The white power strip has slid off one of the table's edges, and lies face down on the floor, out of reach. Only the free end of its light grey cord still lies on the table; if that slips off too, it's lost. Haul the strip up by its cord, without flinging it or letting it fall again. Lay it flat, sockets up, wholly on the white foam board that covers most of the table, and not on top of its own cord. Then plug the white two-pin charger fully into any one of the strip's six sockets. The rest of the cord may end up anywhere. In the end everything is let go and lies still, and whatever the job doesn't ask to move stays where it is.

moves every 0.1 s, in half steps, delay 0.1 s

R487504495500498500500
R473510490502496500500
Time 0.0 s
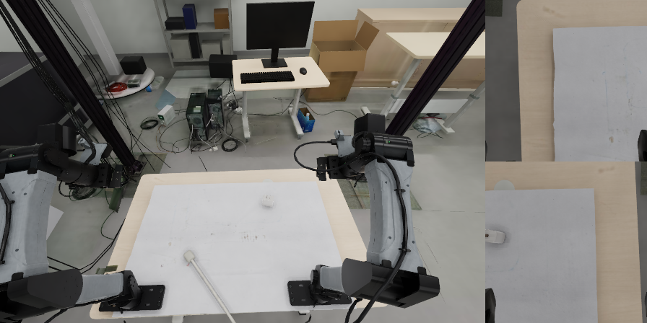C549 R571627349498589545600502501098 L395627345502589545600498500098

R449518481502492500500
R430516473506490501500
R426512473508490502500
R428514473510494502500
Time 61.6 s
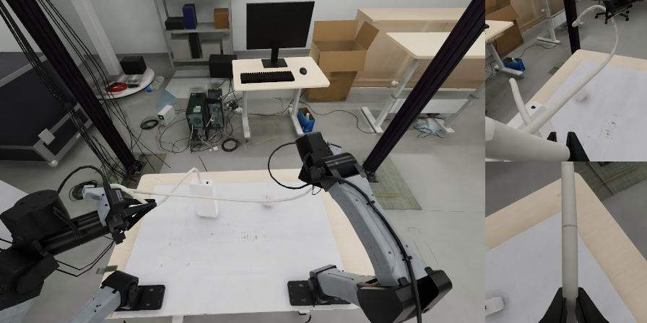C549 R562632352535576555587496450008 L445607313577526557556514418008

R494530519498490518493 L503664456441500529494
R490526516499492516493 L503656456441502527494
R476518516503490517493 L497638467444498523494
R475524523502482519493 L501644465443498527494
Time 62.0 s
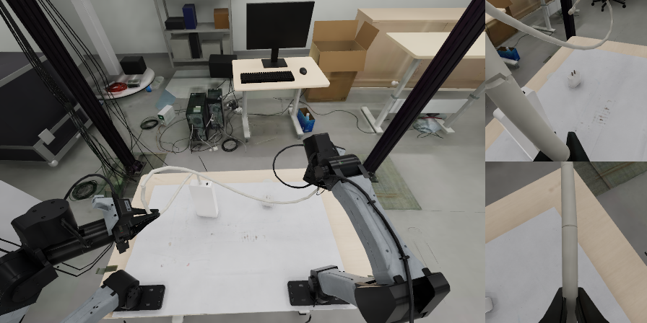C549 R567636352536578551586494450008 L445614310576533556555514418008

R472522525504482521493 L508640461444504525494
R477530530501478523493 L520658445443512529494
R468518528505478524493 L509642457447506528494
R461514529508480522493 L509638457449508528494
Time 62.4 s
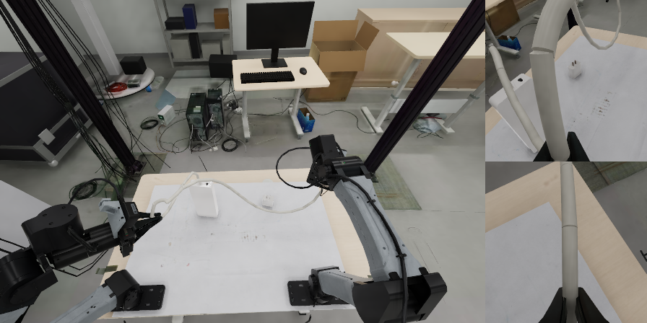C549 R570640352534580549588491453008 L447619308574537555555512418008

R468522534505474524493 L514642452450510533494
R466518534507478524493 L514638452450510533494
R476528538505474526493 L525654438449518539494
R464520537507476524493 L510640453454510535494
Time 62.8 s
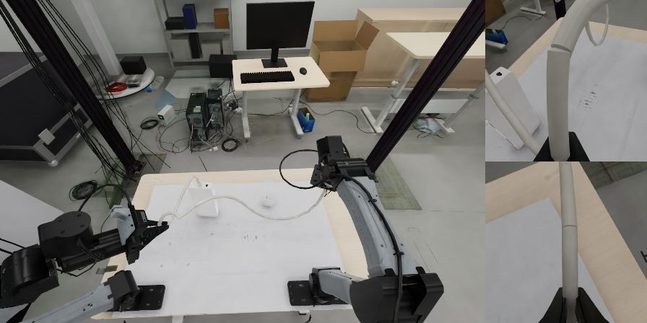C549 R573643353530583548590491458008 L450623305576541551552509415008

R463520539507474524493 L512644453455510540494
R472528545505470524493 L520652445456512544494
R469522543507474524493 L517644446459514543494
R463516539509480524493 L505638454461510541494
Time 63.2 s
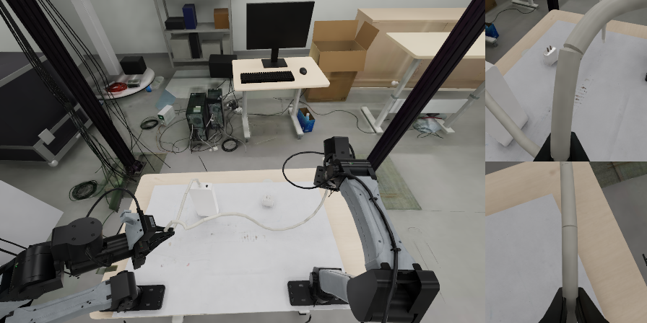C549 R576646355526585547593491465008 L454628302577545546548507412008

R466520544507476524493 L503642454462508545494
R470522547509474524493 L510644443462514545494
R471520543509478524493 L508642442464516546494
R474526548507474524493 L510652441463516550494
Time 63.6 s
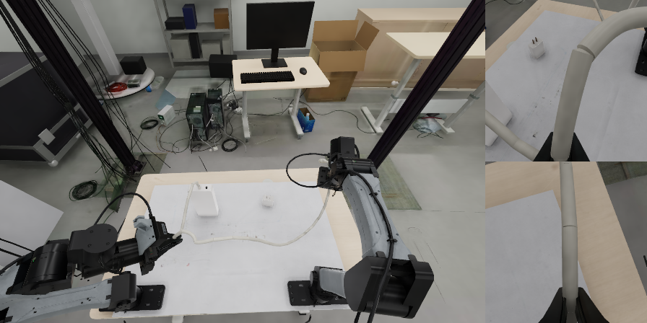C549 R578650356521587545595492471008 L458633299576550541545505411008

R479532555507468526493 L518656434465518550494
R473526554509472524493 L511648437466518548494
R473520552509474524493 L502644441468516548494
R472522558512470523493 L501640445470510547494
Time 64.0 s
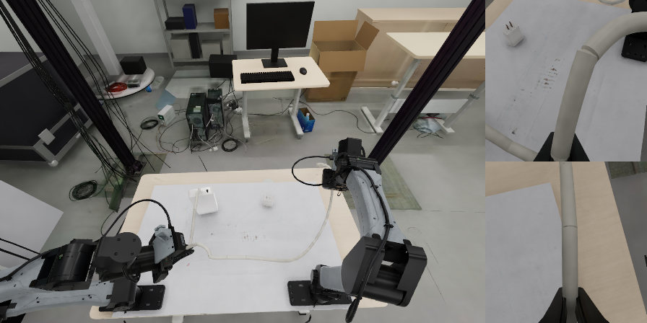C549 R583655358516590541597492478008 L465641295575557534539505408008

R480534569509466524493 L515648436470514549494
R477524563512472523493 L505638446472510547494
R473514562516474522493 L501620445474512539494
R471510572518470520493 L519590437470514525494
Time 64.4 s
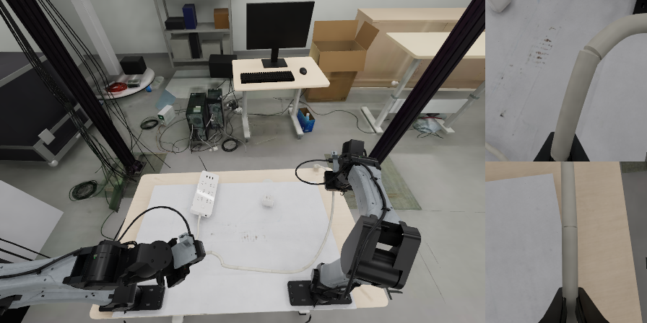C549 R586663361510593536599494488008 L469654294563570532539508408008

R479524583516466520493 L534600435472512527494
R482530586514466521493 L535610438471512533494
R484532589514464519493 L535614438473510533494
R481530592516462520493 L534608442473510531494
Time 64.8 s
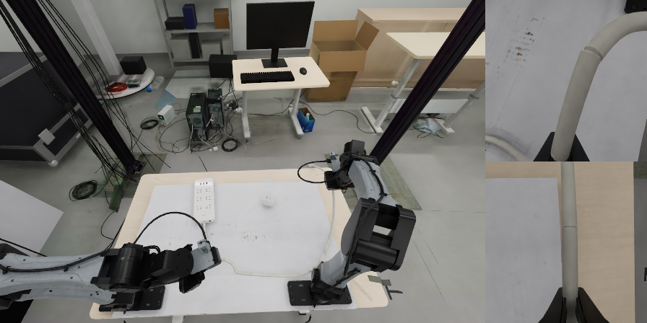C549 R589670367504594534600495501008 L477662291559576528537506407008

R477526591516464520493 L531598441474510529494
R478532589514464521493 L531598441473510531494
R478534587514464521492 L531596441473510531494
R477532583514466521492 L525594440473510533494
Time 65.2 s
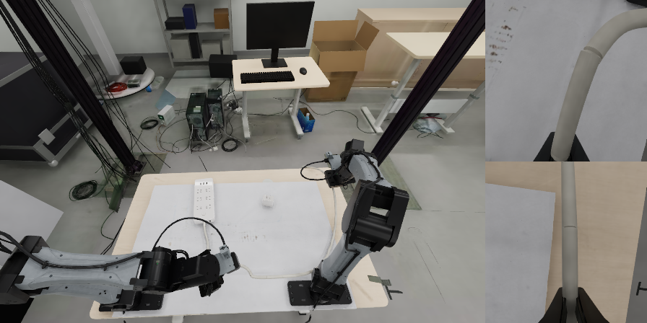C549 R593678375499595531599496516008 L487672290553581526537506407008

R474530576512468521492 L517592438473510531494
R470526567512472523492 L509582437474510529494
R465520560512476523493 L501576437476508528494
R463516552511480525492 L492572437476508528494
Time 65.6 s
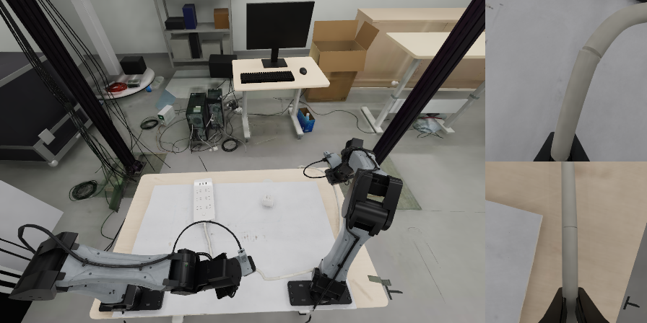C549 R597685383495596529596496529008 L496679289547585524537506407008

R460512545509482524492 L482568437476508528494
R457510542509486524492 L476564440476508528494
R455508538509488524492 L474562439476510528494
R454510535509490526492 L472562439476510528494
